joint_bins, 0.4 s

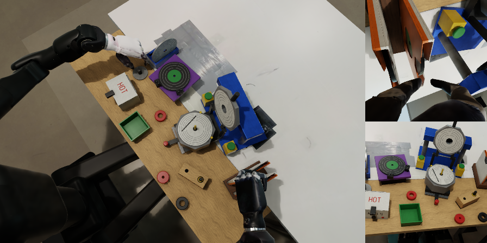R joints -76 -50 103 47 -54 -14 -60, 596 -246 152, 58 32 -75, -6 94 35, 11, tips -19 89 179, -20 123 189, -27 87 128, -44 92 126, -64 97 121. L joints -34 44 -12 10 35 -4 -51, 491 309 50, -6 -24 -97, 96 -27 1, 41, tips -2 97 164, -4 160 169, 13 111 115, 30 104 112, 46 110 111. Camera 399 -187 917, 13 24 -96, 85 -52 -1

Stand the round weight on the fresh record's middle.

128 128 128 128 128 128 128 41 128 128 128 128 128 128 128 128 128 128 128 128 128 128 128 128 128 128 129 128 129 128 111 128 128 128 128 128 128 128 128 128 128 128 128 128 128 128
